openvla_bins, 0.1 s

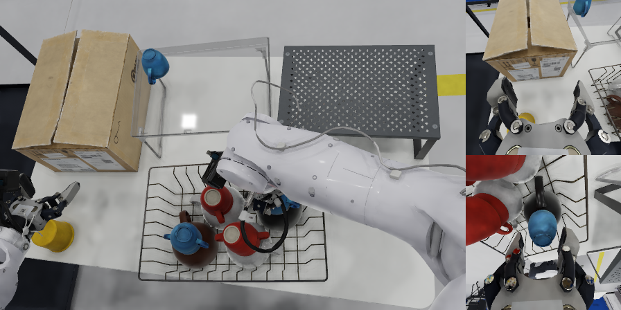R 83 83 794, 20 37 91, 44 -86 25, 64. L -377 53 824, 22 -69 69, 97 8 -23, 106. Camera 887, -18 -37 -91

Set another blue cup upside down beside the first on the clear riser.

126 125 120 129 124 127 155 128 128 128 128 128 128 254
